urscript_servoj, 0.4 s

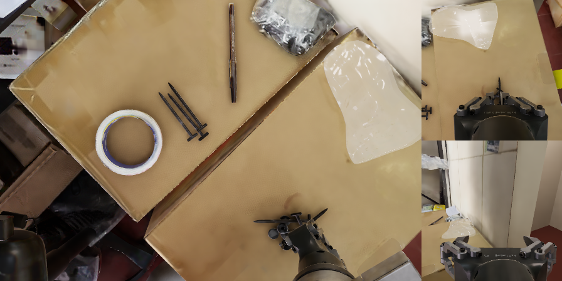R joints -105 57 71 134 42 -33 -22, 420 -342 180, 93 26 -28, 27 -96 1, 102. L joints 114 82 -66 -101 -139 36 0, 456 -33 110, 16 -22 -96, -81 -59 0, 14. Camera 593 151 720, -3 -7 -100, 2 -100 7
servoj([-1.8333, 1.0003, 1.2395, 2.3314, 0.7348, -0.5809, -0.3921]) # right
rq_move(0) # right
servoj([1.9833, 1.4287, -1.1529, -1.7547, -2.4328, 0.6225, 0.0023]) # left
rq_move(221) # left

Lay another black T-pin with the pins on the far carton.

servoj([1.9743, 1.4513, -1.1591, -1.7729, -2.5104, 0.6043, -0.0515]) # left
rq_move(220) # left
